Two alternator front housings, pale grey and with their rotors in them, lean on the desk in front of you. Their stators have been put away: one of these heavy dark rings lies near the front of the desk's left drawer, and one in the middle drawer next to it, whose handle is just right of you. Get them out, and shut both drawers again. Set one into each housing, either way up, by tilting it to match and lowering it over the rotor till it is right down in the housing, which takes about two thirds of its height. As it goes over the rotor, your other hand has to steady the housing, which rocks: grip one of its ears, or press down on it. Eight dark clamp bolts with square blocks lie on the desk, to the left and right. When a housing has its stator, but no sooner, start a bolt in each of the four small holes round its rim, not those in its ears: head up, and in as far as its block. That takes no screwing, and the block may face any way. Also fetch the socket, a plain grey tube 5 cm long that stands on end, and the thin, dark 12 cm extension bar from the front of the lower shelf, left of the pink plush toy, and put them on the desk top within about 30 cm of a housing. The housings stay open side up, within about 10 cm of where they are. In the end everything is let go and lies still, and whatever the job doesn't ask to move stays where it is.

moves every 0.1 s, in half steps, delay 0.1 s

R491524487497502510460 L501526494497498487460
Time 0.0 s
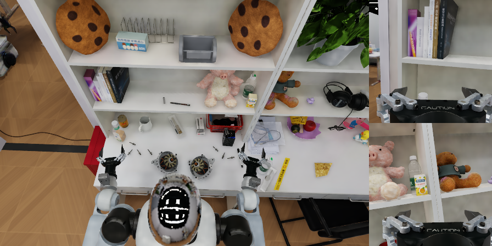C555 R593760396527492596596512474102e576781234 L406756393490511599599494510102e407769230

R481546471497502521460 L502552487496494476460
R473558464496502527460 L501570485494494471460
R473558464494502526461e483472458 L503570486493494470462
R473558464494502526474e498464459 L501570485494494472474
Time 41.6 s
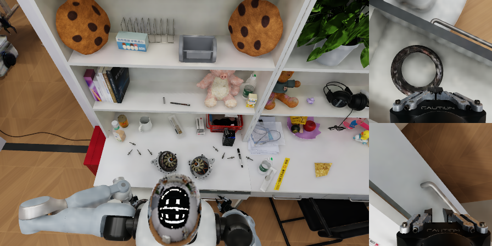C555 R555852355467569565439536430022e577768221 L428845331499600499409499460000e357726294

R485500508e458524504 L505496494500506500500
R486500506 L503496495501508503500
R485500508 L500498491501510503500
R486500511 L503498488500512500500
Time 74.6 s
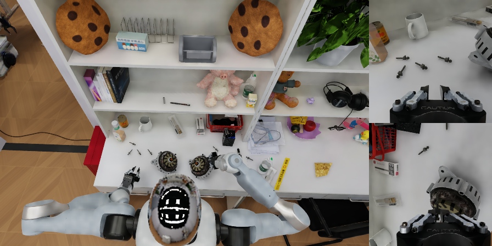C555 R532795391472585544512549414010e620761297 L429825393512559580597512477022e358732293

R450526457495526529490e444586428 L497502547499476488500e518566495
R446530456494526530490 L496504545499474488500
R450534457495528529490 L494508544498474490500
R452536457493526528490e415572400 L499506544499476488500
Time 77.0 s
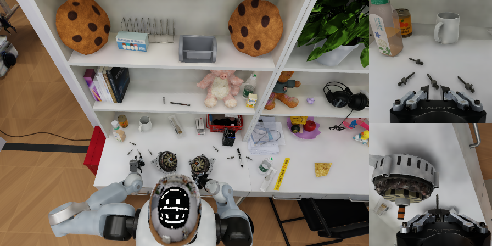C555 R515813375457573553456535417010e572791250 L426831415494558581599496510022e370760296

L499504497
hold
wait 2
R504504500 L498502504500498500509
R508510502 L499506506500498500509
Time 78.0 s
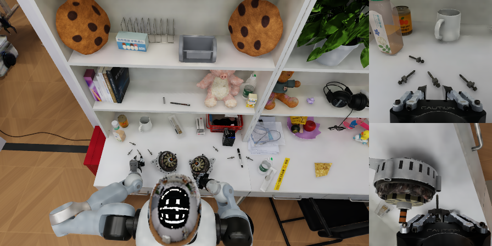C555 R517814376458573554456536417010e572791249 L425833416494559581599497510030e370761297

R505512498 L500506513
R504512497 L502506514501498498500
R503512499 L502508514
R504514500 L502506514
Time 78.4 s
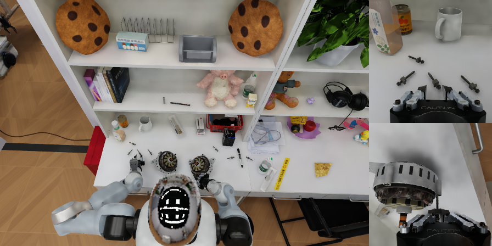C555 R518816376458573554456536417010e571791248 L425835418494559581599497510030e371763298

R507514499 L500506513
R507514499 L502502510
R510518498 L503502508
R500500500500500500490 L500500500
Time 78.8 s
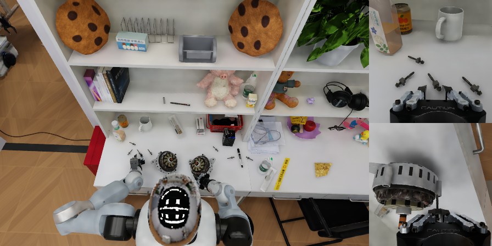C555 R518817376457572554457536417010e571791248 L425836420493559581599496511030e372764299

L500500500
hold
hold
hold
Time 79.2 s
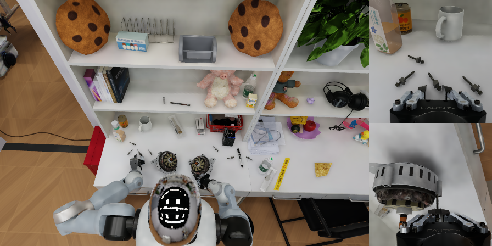C555 R518816376457572554456536418010e571791248 L425836420493559581599496511030e372764299

R499504497 L503498504
R497504496 L502500505
R496504494 L502500505
R496504494496500498490 L502502505
R498504495 L502502505
R501506498 L503504504
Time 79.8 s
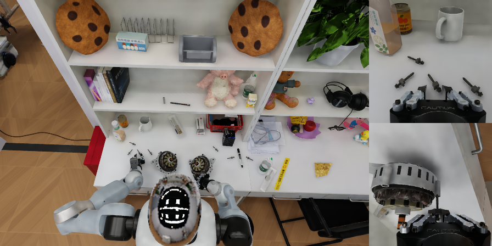C555 R517817376458573554456536417010e571791248 L425836421494558581599496511030e373765299

R503508499 L503504504
R503508499 L503502504
R507512499 L502502505
R509516500 L502502505
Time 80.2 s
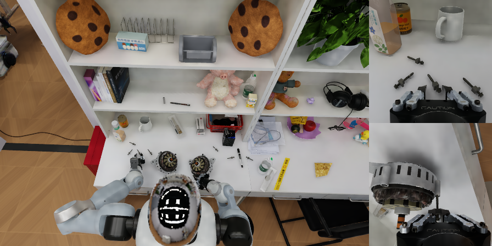C555 R517817376457573554457536417010e571791248 L425837422493558581599496511030e373765299

R513520500497502501490 L503502504
R500500500500500500490 L500500500
R500500500
R496494503
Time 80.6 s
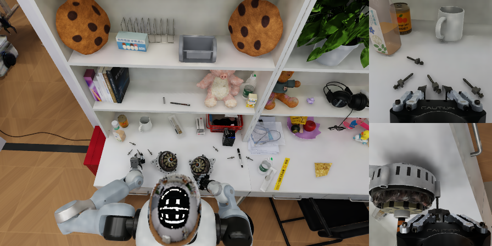C555 R518818376457573553457535417010e571791248 L425837422494558581599496511030e373765300

hold
R499498497 L500500500
R502496496499500502490 L499502502
R503496495 L501502503
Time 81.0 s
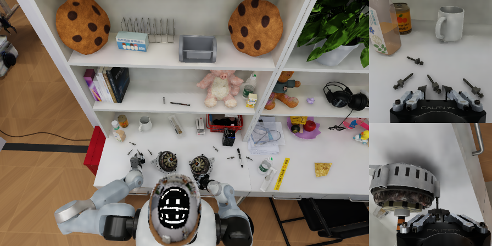C555 R518818376457573554457536417010e571791248 L425837422494558581599496511030e373765300

R504494495497502501490
R504496495 L501502503
R503498499 L501504503
R504502500 L504504502
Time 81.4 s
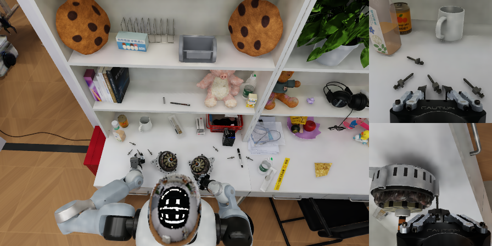C555 R518817375457573553456534417010e571790247 L424837422494558581599496511030e373765300

R504506500e513496500 L502504501499498502500
R506508501e513496500 L502504501
R506510501 L502504501
R509514500 L500506500
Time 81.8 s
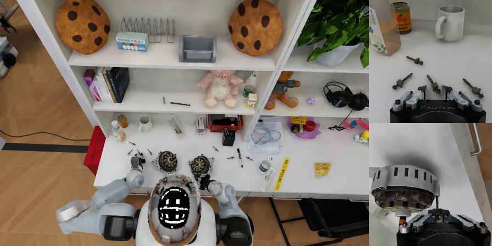C555 R518817375456572553456535417011e572790247 L425837423493558581599497511030e374766300

R513518502 L501506498
R511514501497502501490 L501506498
R509512500 L501508498
R509514500 L501508498
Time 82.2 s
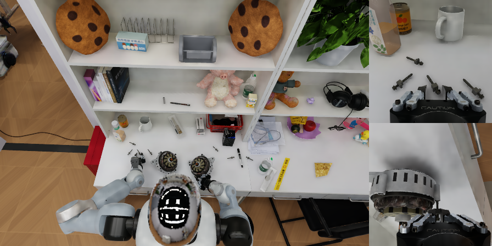C555 R520820376457573553456534417011e572790247 L425837423493558581599497511030e374766300

R508514502 L500508496
R500500500 L500500500
R500500500
hold
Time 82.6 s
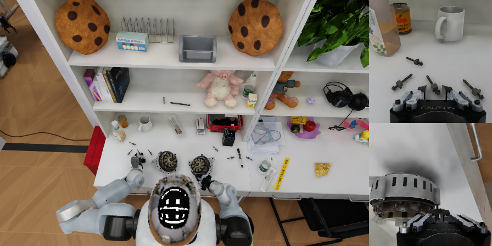C555 R521821376457573553455534417011e572790247 L425837423492558581599497512030e374767300

hold
hold
R494490499 L501500498500500500470
R489482499 L500500500500500500470
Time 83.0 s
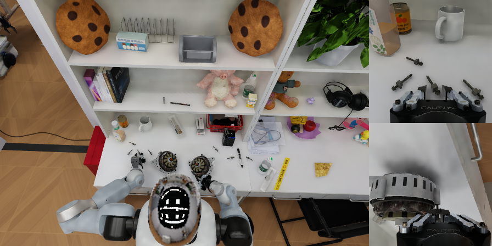C555 R521821376457573553455534417011e572790247 L425837423492558581599497512025e374767300

R485476499 L498500499502500501481
R485478499 L500500500502500501491
R487480500 L499500502500500500491
R491486500 L499500502500500500491
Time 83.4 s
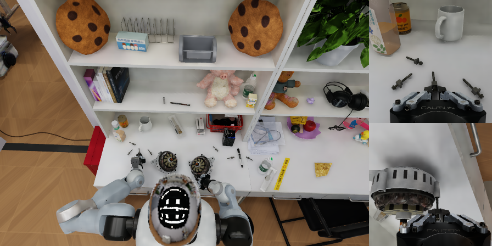C555 R519818376457573553455533417011e572790248 L425838423492558581599497511010e374767300

R493488501
R491486500
R488482501
R488484501
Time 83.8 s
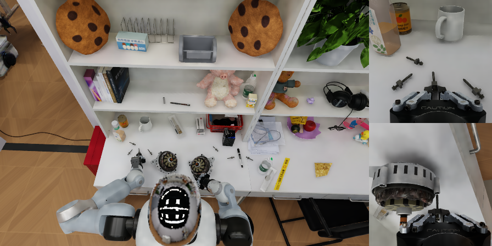C555 R518816375457573553455533417011e572791249 L425838423492558581599497511010e374767300

R493490501
R496494500
R498496499
hold
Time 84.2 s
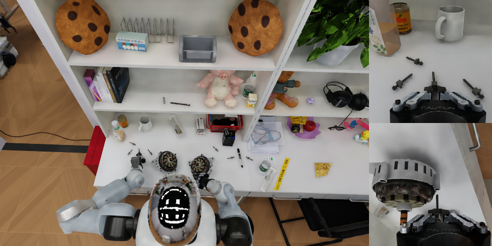C555 R517815375457573553455533417011e572791250 L425838423492558581599497511010e374767300

hold
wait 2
R504500497503498499490
R508498493504498500490
R512500493
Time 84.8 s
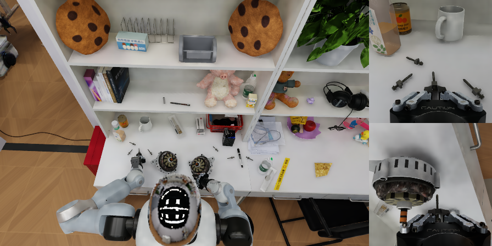C555 R516814375456572553456535417011e572791249 L425838423492558581599497511010e374767300

R513506497502500501490
R513508500
R513514500
R511512501
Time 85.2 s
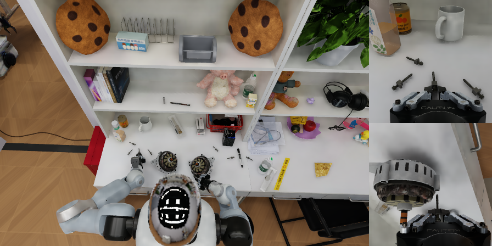C555 R518814374455571554456536417011e572789246 L425838423492558581599497511010e374767300

R508510502
R510510503
R511512501
R511512501
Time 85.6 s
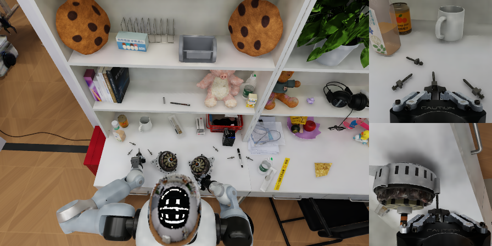C555 R519816374455571554456536417011e572789245 L425838423492558581599497511010e374767300

R511514501501500498490
R513516502e515492496
R510514498e519492498
R513518500
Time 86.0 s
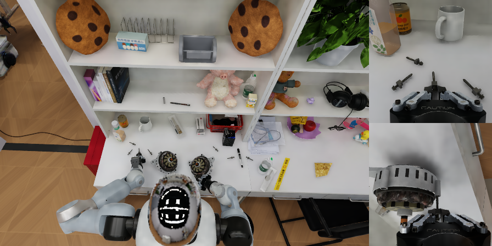C555 R519817375455570555457537418011e573788245 L425838423492558581599497511010e374767300

R500500500500500500490
hold
hold
hold
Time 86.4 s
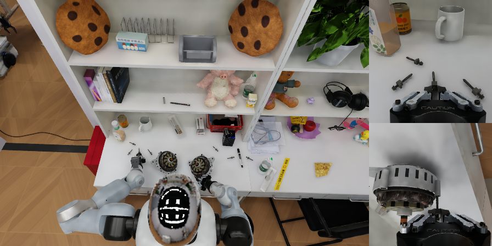C555 R519817375455570555457537418011e574788245 L425838423492558581599497511010e374767300

hold
R503502499
R504500497496502498490
R505500498
R504500500
R504502500
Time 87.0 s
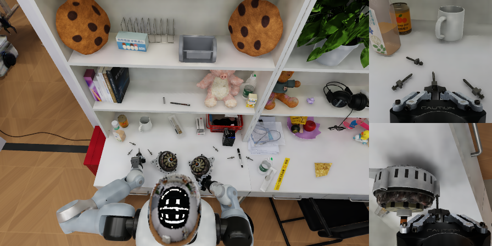C555 R520817374455571554456536417011e575788245 L425838423492558581599497511010e374767300

R506504501
R506506501
R508508502
R510512503
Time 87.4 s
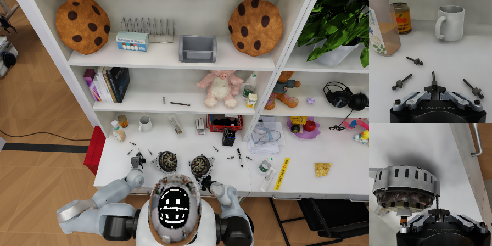C555 R520817374455571554457536417011e575788245 L425838423492558581599497511010e374767300

R513516502
R515520501
R500500500500500500490
R500500500
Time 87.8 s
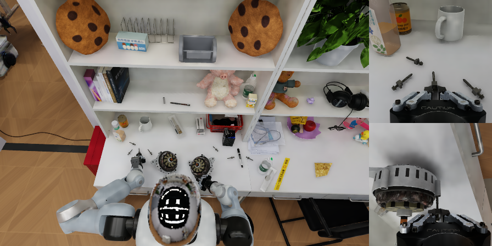C555 R520817374454570554457536417011e575788245 L425838423492558581599497511010e374767300

hold
hold
R501502498
R503502495498502499490
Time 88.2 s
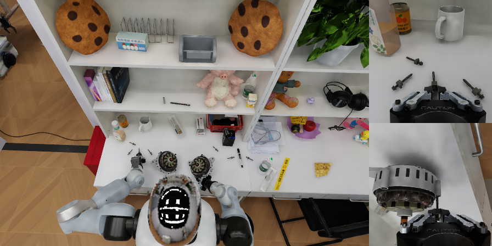C555 R520817375454570555457537417011e575788245 L425838423492558581599497511010e374767300

R503502495
R503502495496502498490
R502504496
R503506499
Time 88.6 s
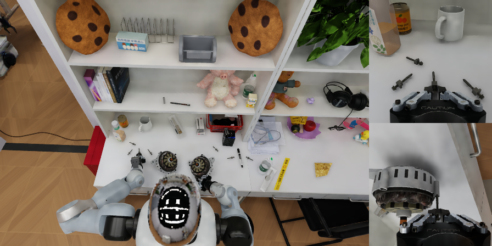C555 R520817374455571554456535417011e575788244 L425838423492558581599497511010e374767300

R504506500
R506508501
R509514500
R511518501
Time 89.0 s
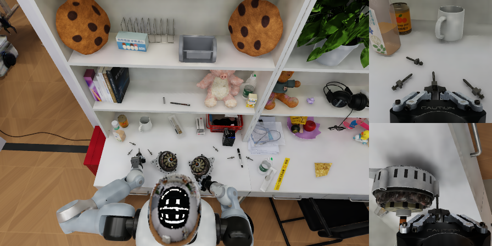C555 R520817374455571554457536417011e575788244 L425838423492558581599497511010e374767300

R514520503501500498490
R516522503
R514514503
R516508508
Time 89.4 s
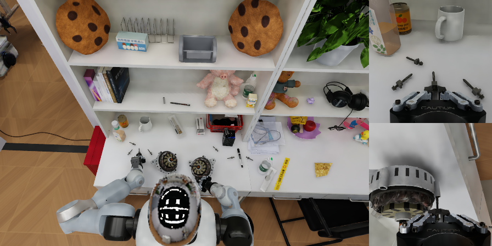C555 R520821373454571553458535417011e575787244 L425838423492558581599497511010e374767300

R515506510
R514504512e514494498
R500500500500500500490
R500500500
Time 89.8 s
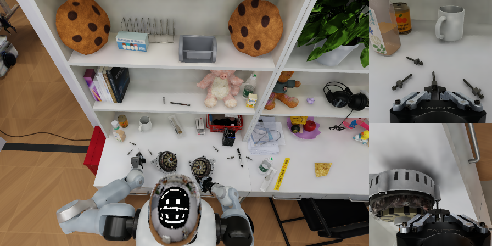C555 R521822373454571553457535417011e576787243 L425838423492558581599497511010e374767300

hold
R500496504
R500494504
R502494505
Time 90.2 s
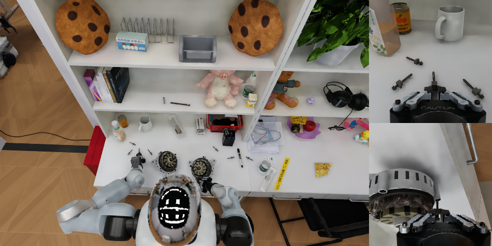C555 R521823373454572553458534416011e576787244 L425838423492558581599497511010e374767300

R497488505
R492480503
R488476501
R487480498
R488484497
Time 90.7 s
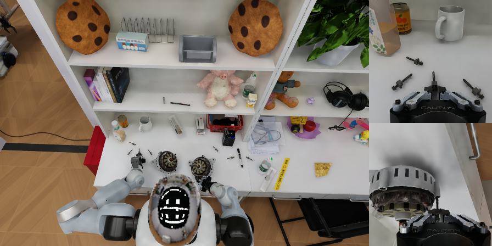C555 R520819374455571554457536417011e577787244 L425838423492558581599497511010e374767300

R487484494
R490490493
R494498495
R495502496
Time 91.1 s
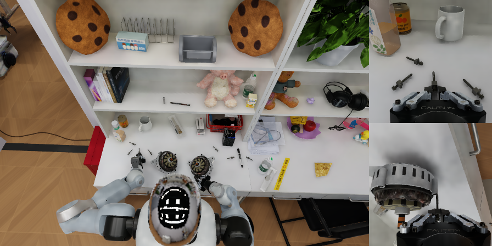C555 R518816373455571554457536417011e577787245 L425838423492558581599497511010e374767300

R497502496
R498504495
R498504495
R497502496
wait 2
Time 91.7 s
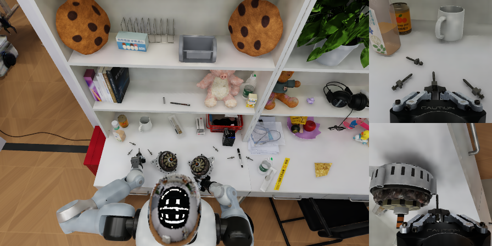C555 R518816373455571553458535417011e577787245 L425838423492558581599497511010e374767300

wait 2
R502500501
R505500504
R505500507
R510500507
R510500507502500501490
R510500507e493502496
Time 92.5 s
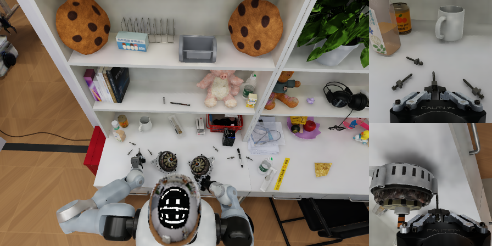C555 R518816374454571553458535417011e576788246 L425838423492558581599497511010e374767300

R510504507
R510504507
R511508505503502499490
R512512503
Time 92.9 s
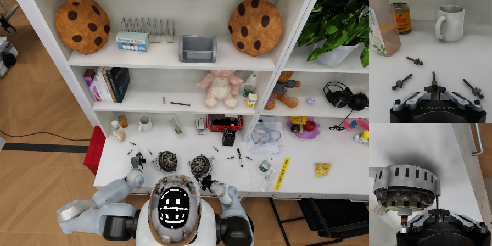C555 R520816375454570554458536417011e576788246 L425838423492558581599497511010e374767300

R507512499
R511514501
R515520501499500497490
R515520501
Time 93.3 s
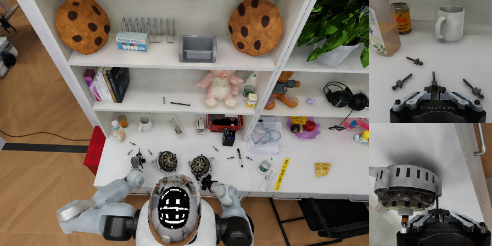C555 R520817375453569555458537417011e575788245 L425838423492558581599497511010e374767300

R500500500500500500490
R500500500
hold
hold
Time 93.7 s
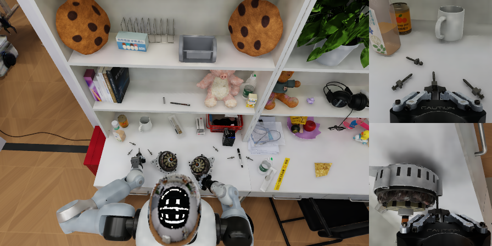C555 R519817375453569555458538417011e575788245 L425838423492558581599497511010e374767300

R504504495
R505504494496502498490
R505502494495502497490
R505500494495502496490
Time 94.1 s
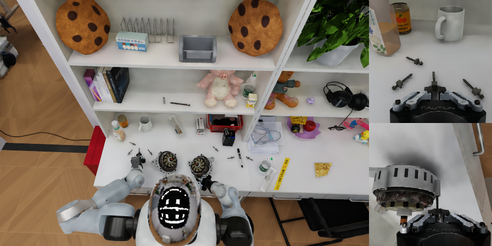C555 R519817375453570554458536417011e575788245 L425838423492558581599497511010e374767300

R504500495
R504500497
R505504498
R504506500
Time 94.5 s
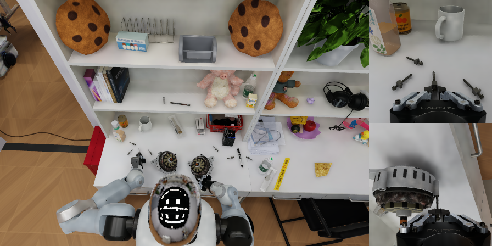C555 R520817374455571554458536417011e576788245 L425838423492558581599497511010e374767300

R506506501
R508508502
R510512503
R513516502
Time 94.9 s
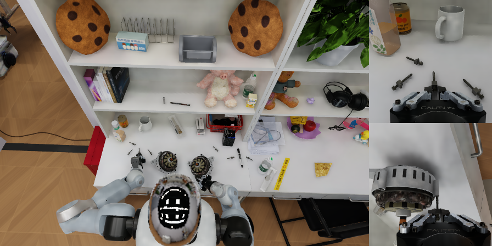C555 R520817374454571554458536417011e576788245 L425838423492558581599497511010e374767300

R515520501
R519524503
R515518501
R511512501501500498490
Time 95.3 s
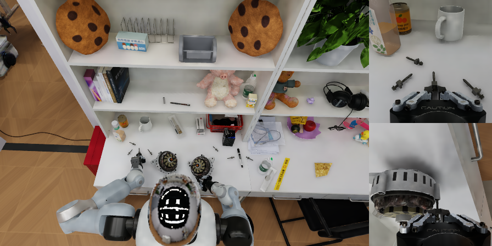C555 R521820374454571554458536417011e576787244 L425838423492558581599497511010e374767300

R513514502
R511512501
R507508499
R505506498
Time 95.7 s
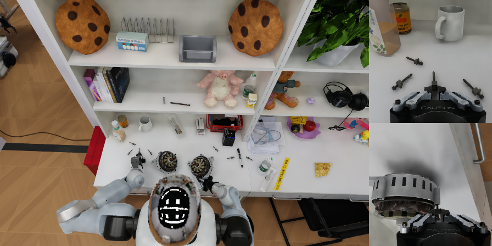C555 R522821375455570555458537417011e576787244 L425838423492558581599497511010e374767300

R505506498
R505506498
R504506497
R504504497
R502504496
R501504498
hold
R495492497
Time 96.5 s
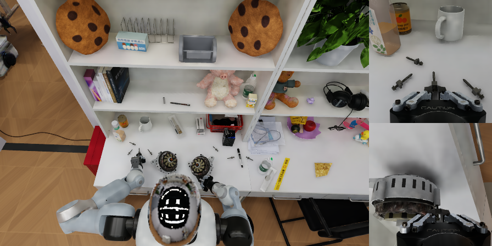C555 R523821375455571554458537417011e576787244 L425838423492558581599497511010e374767300

R489482495
R482474496
R478470496
R478468496
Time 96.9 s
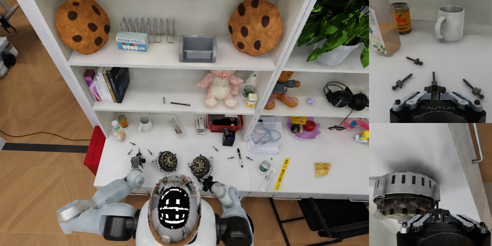C555 R522819374456572554458536417011e576787245 L425838423492558581599497511010e374767300

R477468497
R484478501
R492486503
R496492503
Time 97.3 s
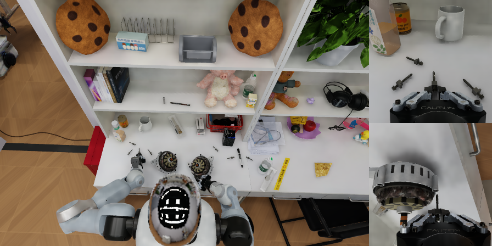C555 R519816373455572553458536417011e576788246 L425838423492558581599497511010e374767300

R496492503
R496492503
R496492503
R498494504
R498496504
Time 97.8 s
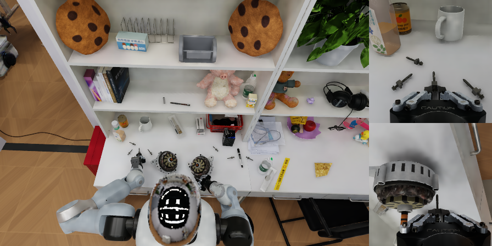C555 R519815373455571554458536417011e576788246 L425838423492558581599497511010e374767300

hold
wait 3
R498496499 L500470500
R496492498 L500442500
R494490499 L519428511499512493491
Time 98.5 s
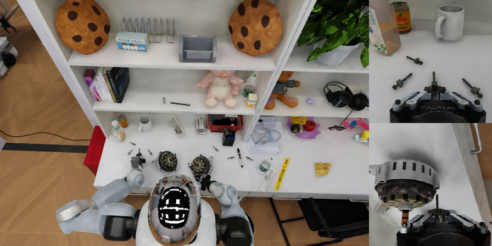C555 R518814374455571554458537417011e576788246 L425835422492559580599497512010e373765300

R494490499 L540432519495524488491
R494488499 L541446525493528488491
R496488500 L545458526493530488491
R499486502500498500490e490506506 L544466524491530487491
